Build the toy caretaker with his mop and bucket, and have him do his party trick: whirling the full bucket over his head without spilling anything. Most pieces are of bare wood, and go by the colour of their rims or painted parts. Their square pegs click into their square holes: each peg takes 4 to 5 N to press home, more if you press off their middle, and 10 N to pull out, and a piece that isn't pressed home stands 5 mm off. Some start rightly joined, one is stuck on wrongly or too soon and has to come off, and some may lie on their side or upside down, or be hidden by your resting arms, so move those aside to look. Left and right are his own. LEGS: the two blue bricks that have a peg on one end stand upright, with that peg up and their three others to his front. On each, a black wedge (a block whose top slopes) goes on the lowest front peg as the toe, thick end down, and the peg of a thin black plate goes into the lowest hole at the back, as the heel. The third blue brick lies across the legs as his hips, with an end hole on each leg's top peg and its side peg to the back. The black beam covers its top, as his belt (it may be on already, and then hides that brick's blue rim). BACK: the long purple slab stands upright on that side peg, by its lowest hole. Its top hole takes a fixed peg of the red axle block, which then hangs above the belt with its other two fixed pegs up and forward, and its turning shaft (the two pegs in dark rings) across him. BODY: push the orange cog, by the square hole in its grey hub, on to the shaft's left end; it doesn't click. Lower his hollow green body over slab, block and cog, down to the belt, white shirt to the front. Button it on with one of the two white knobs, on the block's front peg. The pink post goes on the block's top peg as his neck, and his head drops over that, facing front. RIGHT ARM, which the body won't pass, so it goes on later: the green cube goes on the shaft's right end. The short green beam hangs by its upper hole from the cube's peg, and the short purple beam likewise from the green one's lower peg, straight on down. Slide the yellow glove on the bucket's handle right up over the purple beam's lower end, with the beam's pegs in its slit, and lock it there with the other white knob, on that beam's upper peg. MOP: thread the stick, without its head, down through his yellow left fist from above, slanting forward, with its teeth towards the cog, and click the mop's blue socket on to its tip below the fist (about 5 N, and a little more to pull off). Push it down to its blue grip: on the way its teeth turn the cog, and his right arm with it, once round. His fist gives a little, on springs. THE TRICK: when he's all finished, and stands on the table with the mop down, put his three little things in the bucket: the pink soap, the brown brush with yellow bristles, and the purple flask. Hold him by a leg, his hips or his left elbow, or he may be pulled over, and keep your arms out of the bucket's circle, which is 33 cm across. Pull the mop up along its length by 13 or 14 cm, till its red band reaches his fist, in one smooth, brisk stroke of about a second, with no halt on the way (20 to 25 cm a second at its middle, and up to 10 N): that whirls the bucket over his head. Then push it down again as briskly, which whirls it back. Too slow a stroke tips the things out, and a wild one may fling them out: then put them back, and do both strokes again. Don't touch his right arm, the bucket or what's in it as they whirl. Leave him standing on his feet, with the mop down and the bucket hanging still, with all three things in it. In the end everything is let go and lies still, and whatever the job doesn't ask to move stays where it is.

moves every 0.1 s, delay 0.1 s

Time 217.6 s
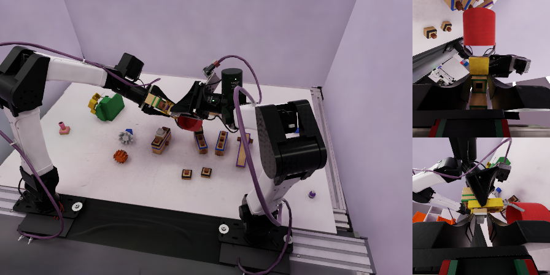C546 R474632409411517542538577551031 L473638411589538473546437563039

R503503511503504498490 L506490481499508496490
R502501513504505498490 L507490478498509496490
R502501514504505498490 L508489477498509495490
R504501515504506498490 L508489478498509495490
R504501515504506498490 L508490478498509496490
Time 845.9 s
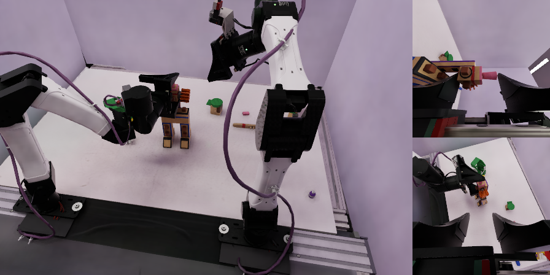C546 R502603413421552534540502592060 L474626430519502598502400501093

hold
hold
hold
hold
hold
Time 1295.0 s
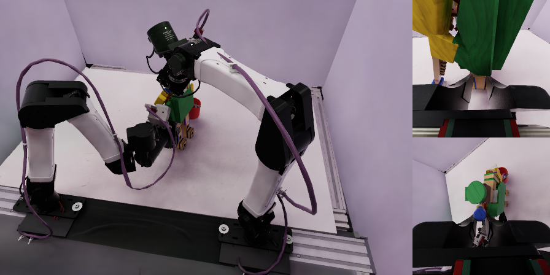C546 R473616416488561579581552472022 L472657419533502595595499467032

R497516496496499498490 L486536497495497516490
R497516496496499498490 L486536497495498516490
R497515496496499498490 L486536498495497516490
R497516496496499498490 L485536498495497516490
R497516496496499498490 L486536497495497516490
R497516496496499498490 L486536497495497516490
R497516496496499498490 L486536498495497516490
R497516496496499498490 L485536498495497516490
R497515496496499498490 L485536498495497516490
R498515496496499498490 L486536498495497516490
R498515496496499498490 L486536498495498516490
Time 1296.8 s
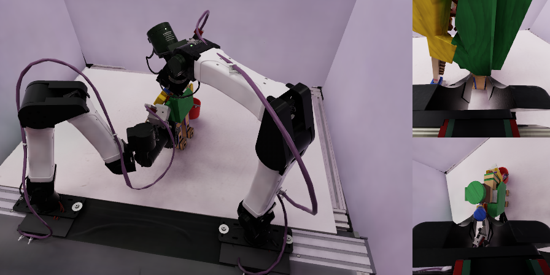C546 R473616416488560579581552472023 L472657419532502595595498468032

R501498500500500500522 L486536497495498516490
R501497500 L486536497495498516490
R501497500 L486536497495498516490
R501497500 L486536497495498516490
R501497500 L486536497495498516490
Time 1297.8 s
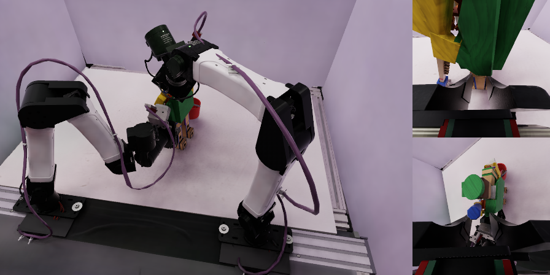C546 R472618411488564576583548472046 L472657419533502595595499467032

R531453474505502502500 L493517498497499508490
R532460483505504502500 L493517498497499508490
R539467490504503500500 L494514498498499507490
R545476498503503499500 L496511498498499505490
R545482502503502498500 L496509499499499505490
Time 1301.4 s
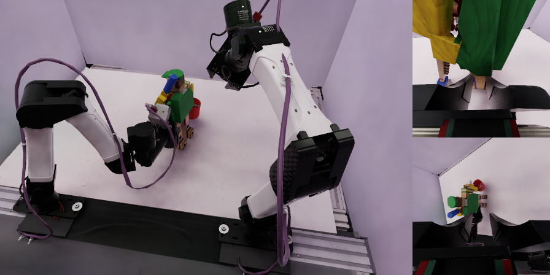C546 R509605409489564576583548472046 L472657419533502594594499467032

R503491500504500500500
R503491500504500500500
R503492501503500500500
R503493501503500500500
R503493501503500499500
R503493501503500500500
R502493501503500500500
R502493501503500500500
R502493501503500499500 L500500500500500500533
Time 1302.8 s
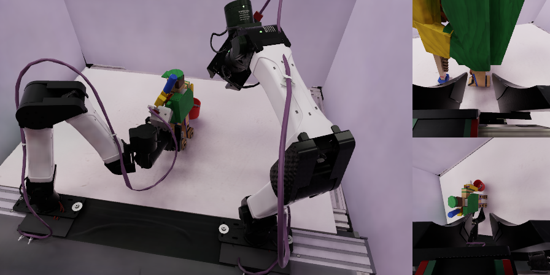C546 R509605409489564576583548472046 L472659417533505594594504467064

R502493501503500500500 L489491479501500494500
R502493501503500499500 L486489477501499493500
R502493501503500499500 L481481473501498491500
R502493501503500500500 L478476473501498491500
R502493501503500500500 L480476482500497490500
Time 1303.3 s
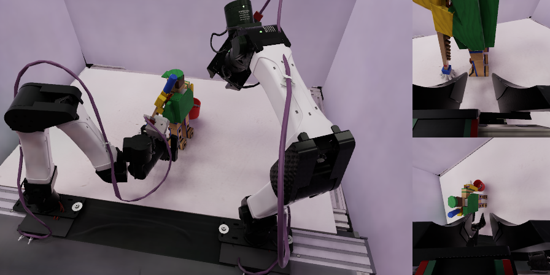C546 R509605409489564576583548472046 L468658406535505594593507465064

R502493501503500500500 L475471487500497491500
R502493501503500500500 L469469490500497493500
R502493501503500500500 L468471491499498495500
R502493501 L472472493499498494500
R501494502 L483486498499498496500
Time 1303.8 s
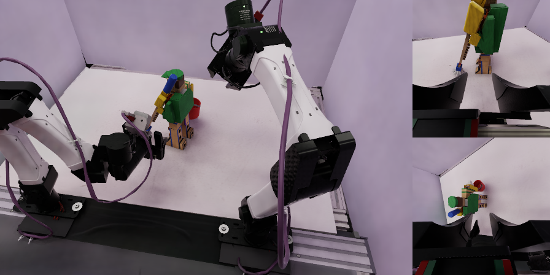C546 R510604408489563577583548472046 L460647400534502594594502466064

R500496502 L490500500
R500497502 L495507501
R500497501 L497505501
R500498501 L498504501499500497500
R499498501 L498503501499500496500
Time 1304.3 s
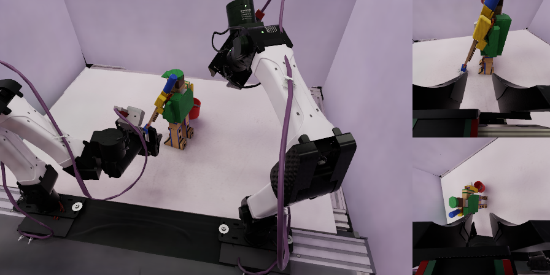C546 R510604409489562578583548473046 L457644400532502595595503468064

R499498501 L498503501499500496500
R499498501 L499502501499500496500
R499498501 L499502501499501496500
R499498501 L499502501499501495500
R499498500 L499502501499500495500
R499498500 L499501501499500495500
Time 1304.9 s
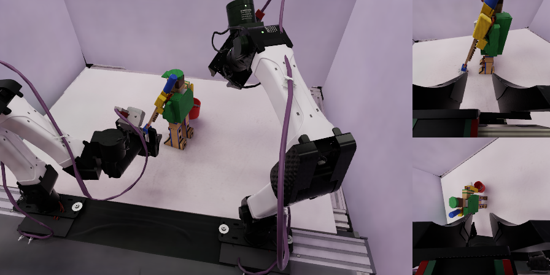C546 R510603409489562578583548473046 L456645400532503595595504468064

L500500501499501495500
L500500501499501495500
L500500501499501495500
L500500501499500495500
L500500501499500494500
L500500501499501494500
L500500501499501495500
L500499501499501494500
L501498501499500494500
L501498501499500494500
L502498501499500494500
L502498501499501494500
L502498501499501494500
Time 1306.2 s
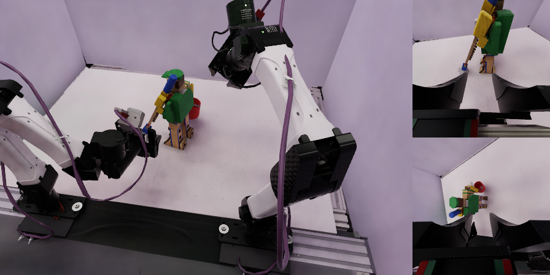C546 R510603409489562578583549473046 L456646400532503595595505468064

L501498501499501494500
L501498501499500494500
R496501515501501500500 L501498501499500494500
R491502529502503500500 L502498501499501494500
R490503532502503500500 L501498501499501494500
R489506540502505499500 L501498501499500494500
R489505542503506500500 L501498501499500494500
R488501547505507500500 L501498501499501494500
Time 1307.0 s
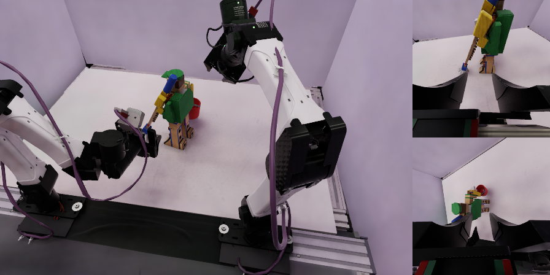C546 R507604417490561579583549473046 L456646400532503595595504468064

R491500540505507500500 L501498501499501494500
R491501540505507500500 L501498501499500495500
R491501541505507500500 L501498501499500495500
R489500547505508500500 L501498501499501494500
R491502540504507500500 L501498501499501495500
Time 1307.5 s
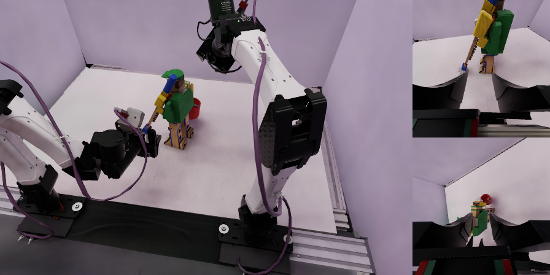C546 R502604434494556582582550472046 L456646400532503595595504468064

R490504540504507500500 L501498501499501495500
R492504537504507500500 L501498501499500495500
R491501538504507500500 L501498501499500495500
R491503536503507500500 L501498501499500495500
R494504526502506500500 L501498501499501495500
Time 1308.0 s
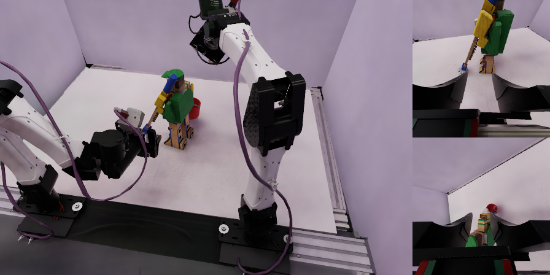C546 R498605449498553585580551470046 L456646400532503595595504468064

R496505521502506500500 L501497501499501495500
R497504517502505500500 L501498501499501495500
R497503517502505500500 L501498501500500495500
R497504516501504500500 L501498501500500496500
R497506514500504499500 L501497501500500496500
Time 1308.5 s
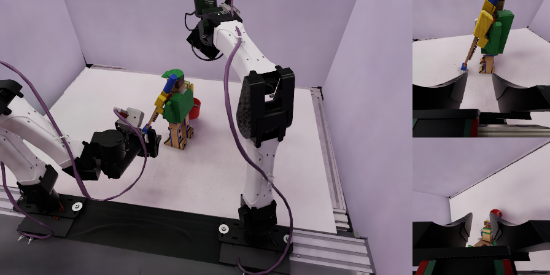C546 R496605455500551586579553469046 L456645400532503595595503468064

R497506512500504499500 L501498501500501496500
R498507511500504499500 L501498501500501496500
R498507511500504499500 L501498501500501496500
R499507509500504500500 L501498501500500496500
R499506507500504500500 L501498501500500497500
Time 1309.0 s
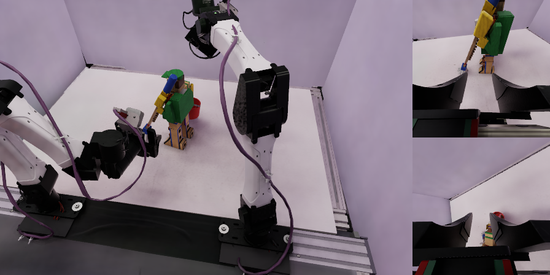C546 R495605459501550587579553469046 L456645400532503595595502468064

R500506504499503500500
R500506503499503499500
R500506503499503499500
R500508502499503499500
R500509502498503499500
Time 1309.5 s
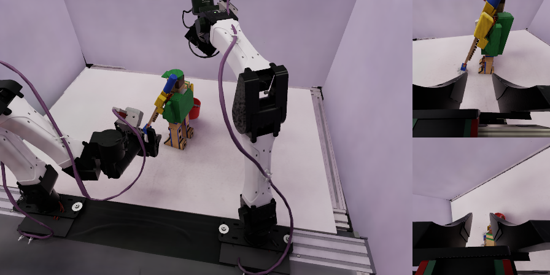C546 R495605459501549587579553469046 L456645400532502595595501468064

R500509502498503499500
R500509502498503499500
R500509502498502499500
R500509502498502499500
R500508501
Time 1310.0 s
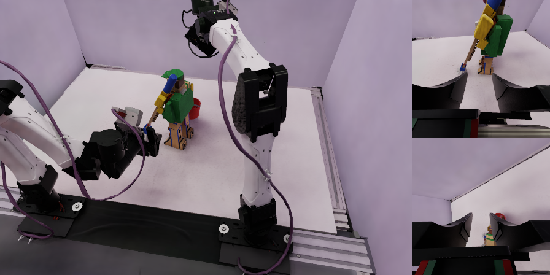C546 R495605459502549587579553468046 L456645400532502595595500468064

R500507501
R500506500
R500506500
R500506500
R501506501
R501506501
R500506501
R500505500
R500504500
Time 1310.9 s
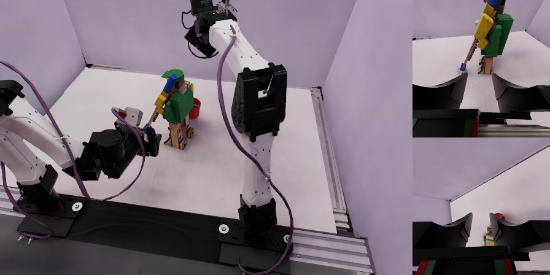C546 R495606460502550587579553468046 L456645400532502595595500468064

R501504500
R501504500
R501504500
R501504500
R501504500
R498503493494498502500
R496502487490495503500
R495502482487493504500
R496506483488493504500
R496512482487493503500
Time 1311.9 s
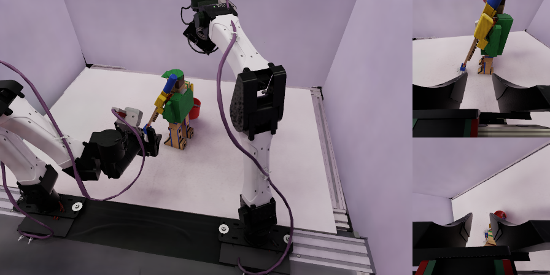C546 R493602457497553585578554469046 L456645400532502595595500468064

R497516484487494503500
R498514486487494503500
R500511486488494504500
R500509486488494504500
R501509485488494504500
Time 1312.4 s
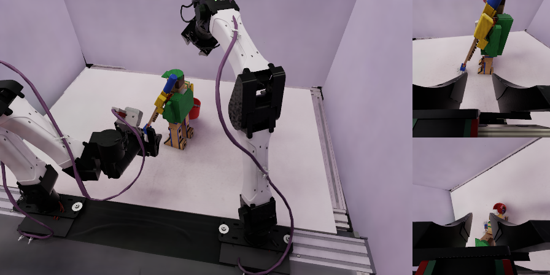C546 R491603453490561579579553469046 L456645400532502595595500468064

R500509488490496503500
R501510491492497502500
R502511493493498501500
R503509496495499501500
R503507497496499501500
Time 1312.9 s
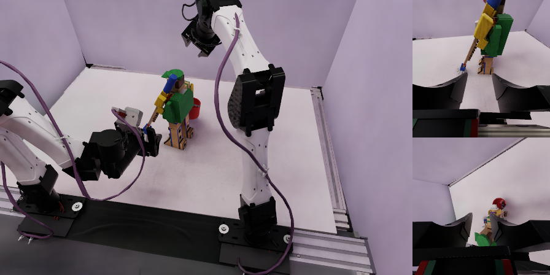C546 R490604451486565575579553468046 L456645400532502595595500468064

R503507498496500501500
R503506498497500501500
R503506498497500501500
R504506498497500501500
R504506498497500501500
R503506498497500501500
R504506498497500501500
R504506498497500501500
R504506498497500501500
R504506498497500501500
R503506498497500501500
R503506498497500500500
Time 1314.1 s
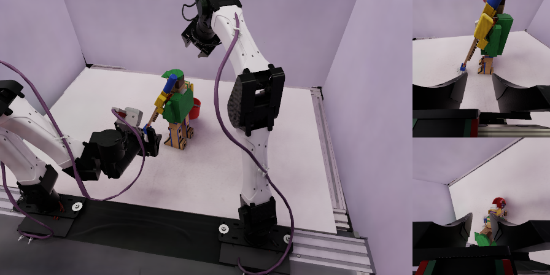C546 R490604451486565575578553468046 L456645400532502595595500468064

R502506498
R501506497
R501505498
R501505498
R501505498
R501505498
R501505498
R501505498
R501505498
R501505499
R501504499
R501504499
R501504499
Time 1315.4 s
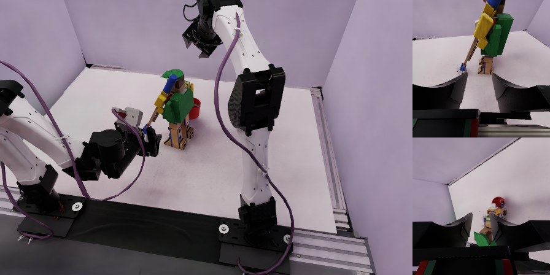C546 R491605450486566574578553467046 L456645400532502595595500468064

R501504499
R501503500
R501503500
R501504500
R501503500
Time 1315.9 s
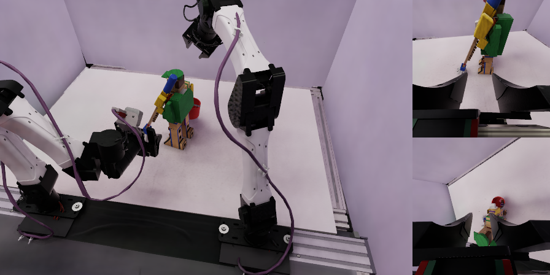C546 R491605450486566573578553467046 L456645400532502595595500468064

done
